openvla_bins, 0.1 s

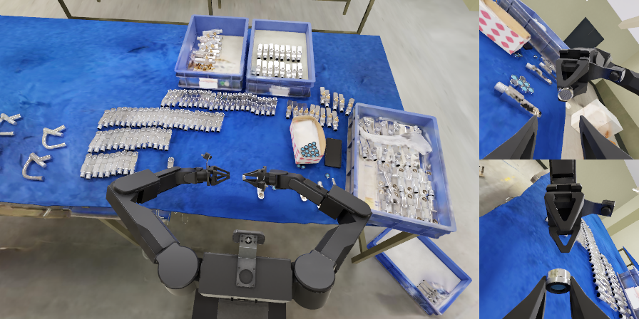R 28 81 1191, -97 -5 24, -1 -97 -23, 23. L -56 71 1192, 100 -1 7, 7 28 -96, 42. Camera 1220, 1 -52 -86

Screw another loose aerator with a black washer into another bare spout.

128 128 128 128 128 128 39 132 128 131 128 125 128 110
